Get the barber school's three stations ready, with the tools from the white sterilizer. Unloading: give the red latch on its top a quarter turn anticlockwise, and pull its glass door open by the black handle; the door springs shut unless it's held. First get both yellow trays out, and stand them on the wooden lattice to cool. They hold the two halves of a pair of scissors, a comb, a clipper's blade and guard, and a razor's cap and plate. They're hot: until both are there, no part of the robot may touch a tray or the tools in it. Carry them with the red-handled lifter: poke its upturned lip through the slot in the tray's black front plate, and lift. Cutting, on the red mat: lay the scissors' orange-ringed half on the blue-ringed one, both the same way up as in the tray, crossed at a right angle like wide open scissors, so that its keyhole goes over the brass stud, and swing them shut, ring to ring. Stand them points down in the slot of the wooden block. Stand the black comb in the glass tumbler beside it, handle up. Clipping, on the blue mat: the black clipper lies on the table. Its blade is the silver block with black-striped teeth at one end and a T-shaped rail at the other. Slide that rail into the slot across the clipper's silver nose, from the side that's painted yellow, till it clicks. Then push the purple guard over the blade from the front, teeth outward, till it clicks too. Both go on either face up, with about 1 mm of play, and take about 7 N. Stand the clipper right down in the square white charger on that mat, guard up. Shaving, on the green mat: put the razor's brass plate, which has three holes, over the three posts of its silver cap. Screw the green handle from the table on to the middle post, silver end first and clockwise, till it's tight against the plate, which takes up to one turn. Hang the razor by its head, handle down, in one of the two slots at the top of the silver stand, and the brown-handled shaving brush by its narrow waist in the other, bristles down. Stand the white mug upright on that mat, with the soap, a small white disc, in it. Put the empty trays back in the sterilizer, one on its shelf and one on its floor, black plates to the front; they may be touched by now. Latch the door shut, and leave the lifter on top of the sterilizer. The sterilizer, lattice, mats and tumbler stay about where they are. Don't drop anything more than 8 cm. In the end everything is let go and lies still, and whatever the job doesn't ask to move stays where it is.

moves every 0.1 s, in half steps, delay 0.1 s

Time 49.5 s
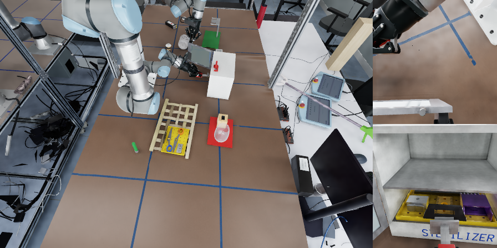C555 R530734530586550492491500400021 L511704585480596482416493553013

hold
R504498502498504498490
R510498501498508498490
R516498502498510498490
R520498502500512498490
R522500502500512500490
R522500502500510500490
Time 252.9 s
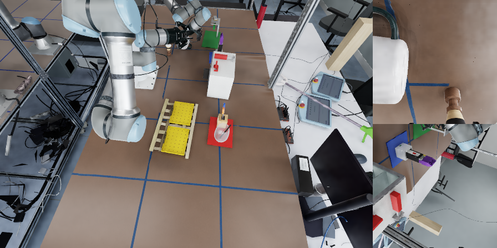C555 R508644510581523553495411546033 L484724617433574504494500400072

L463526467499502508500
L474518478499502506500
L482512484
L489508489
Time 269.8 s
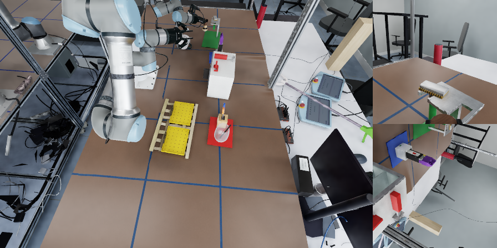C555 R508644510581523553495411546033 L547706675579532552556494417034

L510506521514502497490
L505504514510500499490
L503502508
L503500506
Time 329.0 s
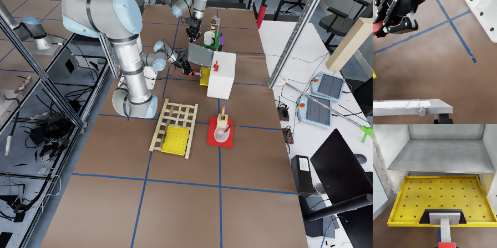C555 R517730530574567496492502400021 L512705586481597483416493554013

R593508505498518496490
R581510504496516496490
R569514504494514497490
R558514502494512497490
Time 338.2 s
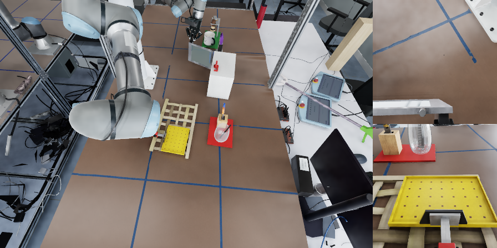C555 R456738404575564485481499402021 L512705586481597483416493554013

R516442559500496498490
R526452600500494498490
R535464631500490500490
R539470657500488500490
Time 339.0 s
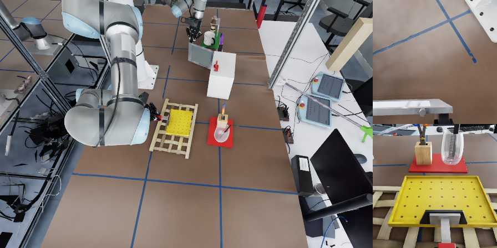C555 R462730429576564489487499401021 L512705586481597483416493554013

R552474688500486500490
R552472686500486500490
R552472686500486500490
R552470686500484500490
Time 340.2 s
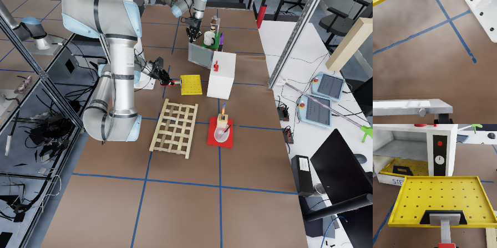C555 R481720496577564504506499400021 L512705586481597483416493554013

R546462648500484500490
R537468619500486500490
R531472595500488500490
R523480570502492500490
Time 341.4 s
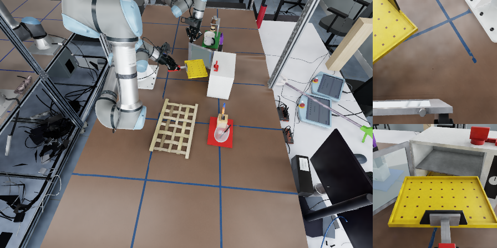C555 R489713523576564512516500401021 L512705586481597483416493554013

hold
R514500497498498500490
R527500493
R550500497496504502490
R569498504496510504490
R580496519498518504490
R587496530500526504490
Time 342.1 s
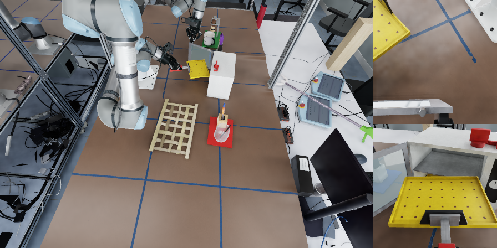C555 R494713523576565511515499401021 L512705586481597483416493554013

R590494538502532504490
R592494541504534504490
R596492535506532503490
R599492529506530503490
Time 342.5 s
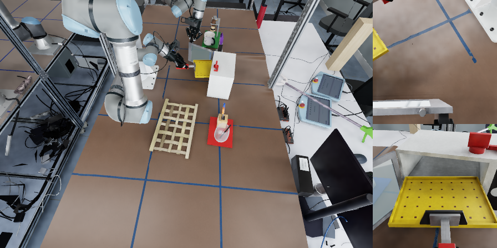C555 R506712528575566501501500400021 L512705586481597483416493554013

R602494518504524502490
R604496512504520502490
R603500508502520500490
R603504506500518498490
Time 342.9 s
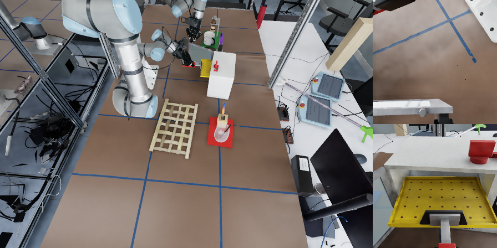C555 R517711530574567496492502400021 L512705586481597483416493554013

R593508505498518498490
R583512504496516496490
R570514501494514497490
R560516500494512497490
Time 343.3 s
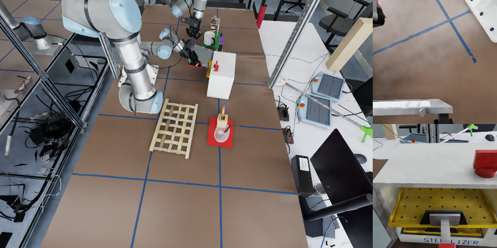C555 R528712531574566490485501401021 L512705586481597483416493554013

R546520500494508497490
R532522501496506498490
R520520502498504504490
R512516503501502508490
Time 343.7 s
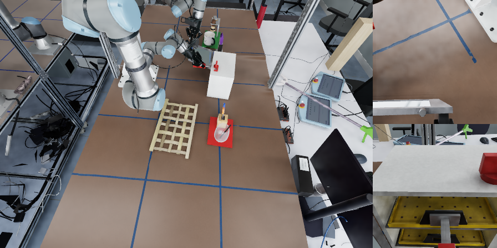C555 R534715531575565485481499402021 L512705586481597483416493554013

R506512501503502510490
R504510502503502510490
R502508502503500508490
R502506502503500508490
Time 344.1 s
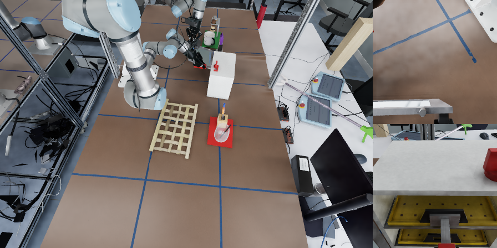C555 R535716531572567485481499402021 L512705586481597483416493554013

R498504500503500506490
R496502500503498506490
R488502499500494504490
R482500500500492502490
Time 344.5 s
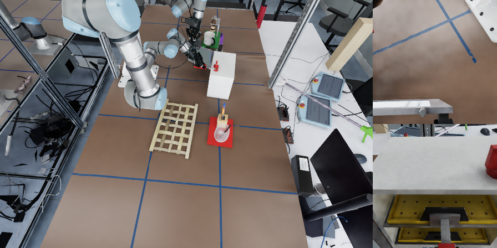C555 R535717531570570486481499402021 L512705586481597483416493554013

R478500498500490502490
R474500498500488500490
R476500500500490500490
R480498500500490500490
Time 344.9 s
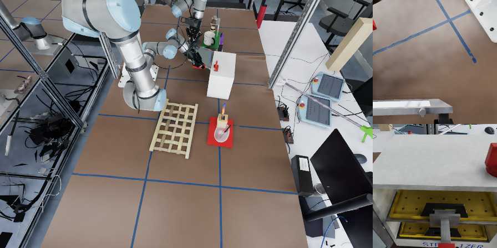C555 R533716531570570488485499401021 L512705586481597483416493554013

R486498499500494500490
R492500499
R494500501
hold
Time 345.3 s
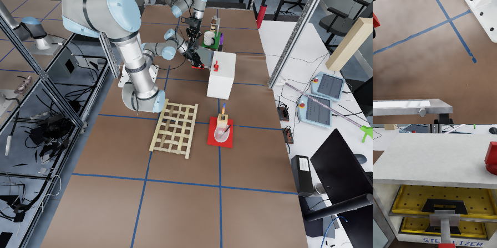C555 R531716531571570490487499401021 L512705586481597483416493554013

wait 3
R486494499500496500490
R476486500500492502490
R470458501500490502490
R466432503500490502490
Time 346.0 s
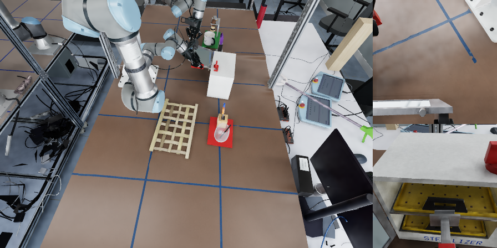C555 R530715531571570492489499401021 L512705586481597483416493554013

R478398502500492502490
R492372501
R522364500498500500490
R550360501500504498490
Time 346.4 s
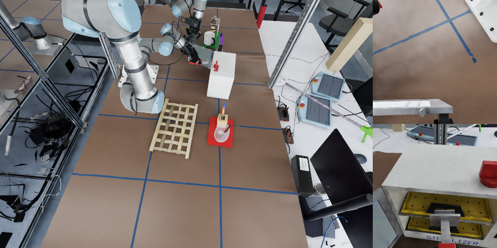C555 R527705531570571494493499400021 L512705586481597483416493554013

R597392501500508496490
R635426501499512494490
R663456501499514494490
R681478501497516492490
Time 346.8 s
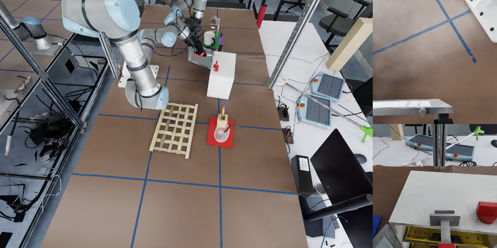C555 R536691532571570492490499401021 L512705586481597483416493554013

R671488502499514494490
R657494501499514494490
R627496500500510496490
R602498500500508496490
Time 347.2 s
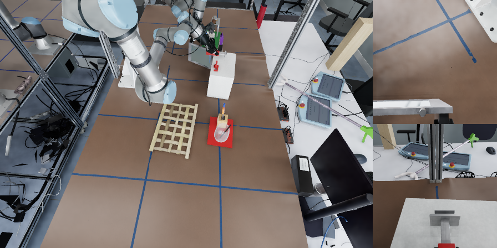C555 R556690532572568487484499401021 L512705586481597483416493554013

R576498499500506496490
R558498499
R540498500
R528498499
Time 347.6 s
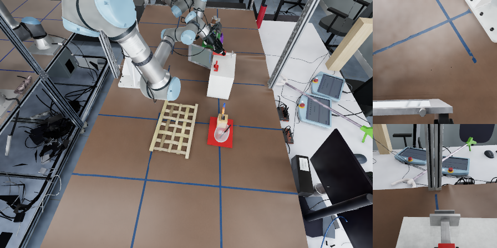C555 R566690532573567485481499402021 L512705586481597483416493554013

R518498500
R512498501
R508498499
R506498499
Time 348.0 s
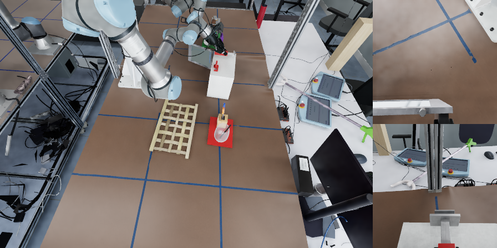C555 R569690532573566485481499402021 L512705586481597483416493554013

R504498500
R504498500
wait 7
R500512500
R500522500500502500490
R498534500
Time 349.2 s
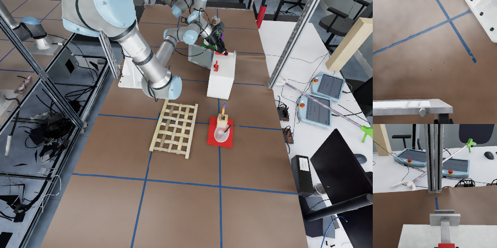C555 R569690532573566485481499402021 L512705586481597483416493554013

R498542500
R496542500
R496538498
R498530498
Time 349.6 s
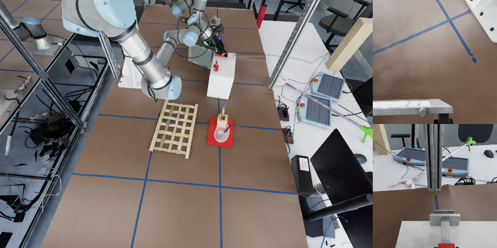C555 R570693532573566484480499402021 L512705586481597483416493554013

R498524498
R498518498
R498512498
R496510498
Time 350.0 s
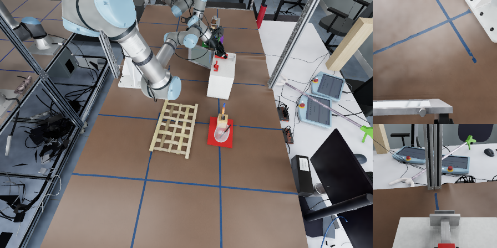C555 R570696532573566484480499402021 L512705586481597483416493554013

R496506500
R496506500
R498504500
hold
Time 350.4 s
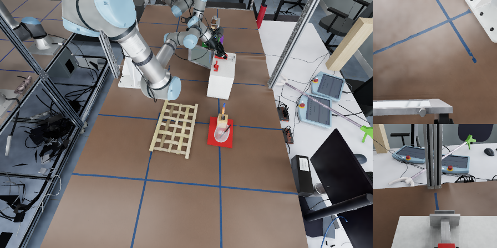C555 R569697532573566484480499402021 L512705586481597483416493554013

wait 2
R498502500500500502518
R498500500500500502518
R498500500500500502518
R498500500500500500518
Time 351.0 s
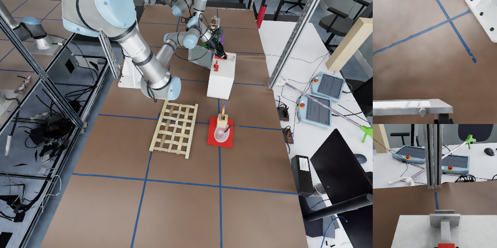C555 R569697532573566484480499402022 L512705586481597483416493554013

R490490501500500500516
R480480504
R454458506 L491500489498492500490
R431438509 L484500477498484500490
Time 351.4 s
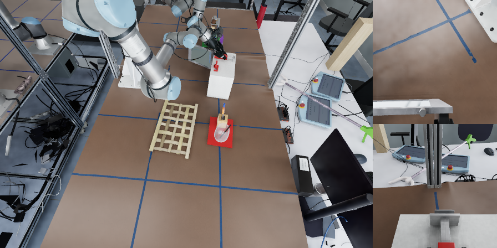C555 R568696532573567484480499402039 L512705586481597483416493554013

R410432482501500510500 L465500447498464500490
R396430458504500518500 L450500418500446500490
R382434419505500530500 L444500393500430500490
R371440390508500537500 L442500373500420500490
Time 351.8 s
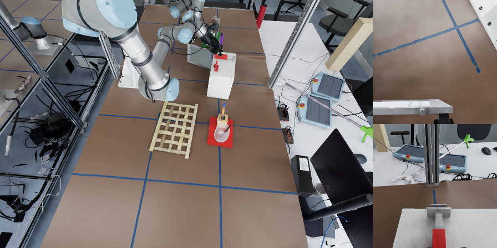C555 R559689531571569485480499402039 L509705581483596480410493543013

R363446366508500543500 L453500360500414500490
R357448349511500547500 L462500353500412500490
R352454341511500551500 L475498348500410500490
R350458337511500551500 L489498344500410500490
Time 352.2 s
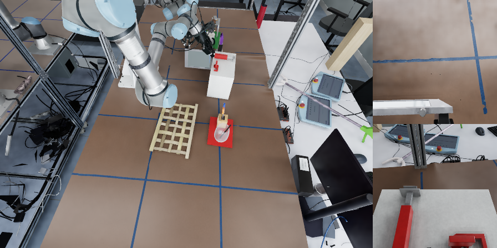C555 R543682516558580487480499402039 L502705565490596475401492510013

R348464336511500553500 L505498343500410500490
R346468336511500553500 L517498344500410498490
R346474336511500553500 L534498348500410498490
R344480336511500553500 L546498351500410498490
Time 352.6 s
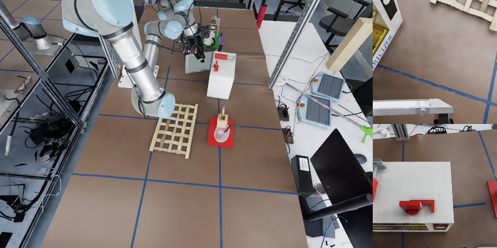C555 R525678497539592491480499402039 L502705546500596474404492473013

R348486342511500551500 L563498357500410500490
R353490345511500549500 L573498362498408500490
R371494364510500543500 L588498371498408500490
R386496382510500539500 L599498378500408500490
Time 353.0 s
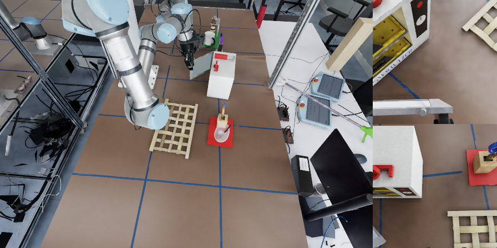C555 R507677478519598495481499402039 L509705529510596475421493440013

R409496406507500531500 L606498393500412500490
R429498426506500524500 L610498407500418500490
R447498447504500518500 L600498428500430500490
R460498460503500514500 L587498444500440500490
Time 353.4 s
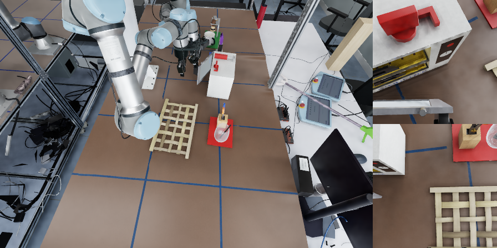C555 R496677465505600498481499402039 L521705515518596480448492415013

R473498472503500510500 L572500459500452500490
R482498482503500506500 L561500470500460500490
R489498489 L546500480500470500490
R493498495 L533500485500478500490
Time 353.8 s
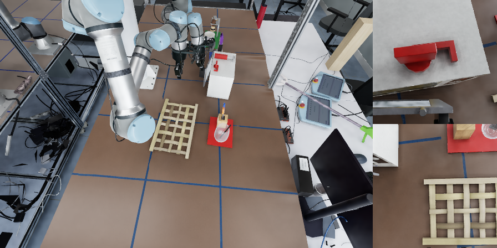C555 R492677461500600499481499402039 L530705509521596485467492406013

R498498496 L525500490500484500490
R498496498 L519500492500488500490
L514500495500492500490
L508500497
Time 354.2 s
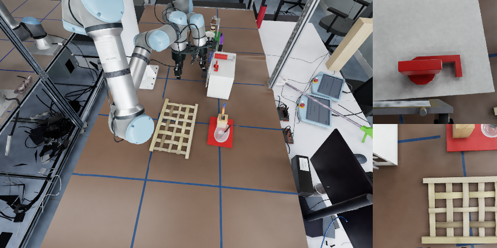C555 R491677461500600500481500402039 L533705508523596486475492404013

L506500497
hold
hold
hold
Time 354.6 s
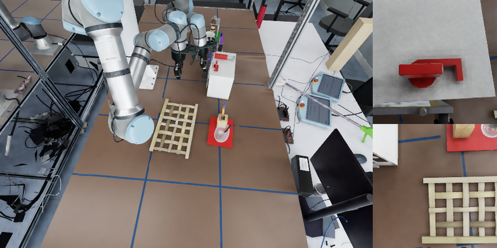C555 R491677461500600500481500402039 L534705508523596487476492403013

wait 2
L500500500500500500522
L500500500500500500522
L500500500500500500522
L500500500500500500522
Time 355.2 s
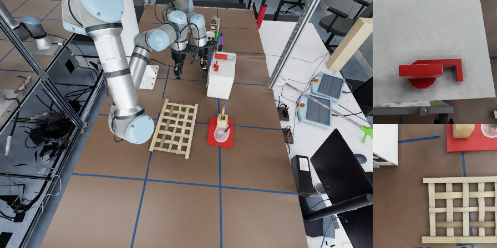C555 R491677461500600500481500402039 L534705508523596487476492403018

L496486502500500500513
L492472503
L487436507500496500500
L481404512498492502500
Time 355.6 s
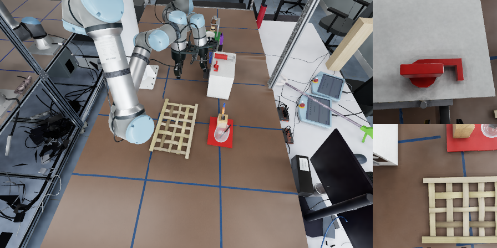C555 R491677461500600500481500402039 L534704508523597487476493403035

L495392511495466509500
L509392509491442515500
L529406507488408523500
L545416504487382527500
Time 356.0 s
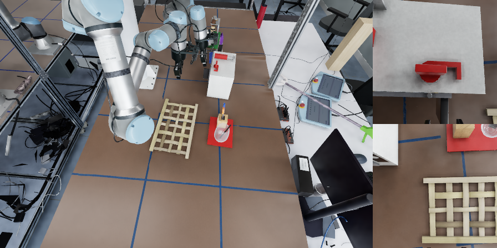C555 R491677461500600500481500402039 L533691510521597489492490401035

L557432503487362531500
L565446504489350533500
L569460504491344531500
L569472504495342531500
